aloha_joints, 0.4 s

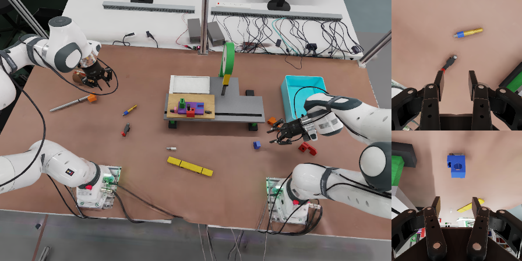R joints -6 -20 0 -169 52 121 35, 258 -400 142, -13 70 -71, -98 -19 -1, 52. L joints -26 -28 16 -141 8 113 -51, 397 460 320, 0 0 -100, 58 -81 0, 35. Camera -163 -22 1113, 41 2 -91, 7 -100 1
[-0.451, -0.493, 0.272, -2.453, 0.133, 1.972, -0.891, 0.40, -0.107, -0.350, 0.005, -2.956, 0.903, 2.115, 0.610, 0.60]

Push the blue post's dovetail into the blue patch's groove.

[-0.451, -0.493, 0.272, -2.453, 0.133, 1.972, -0.891, 0.39, -0.085, -0.192, 0.033, -2.944, 1.019, 2.212, 0.481, 0.59]
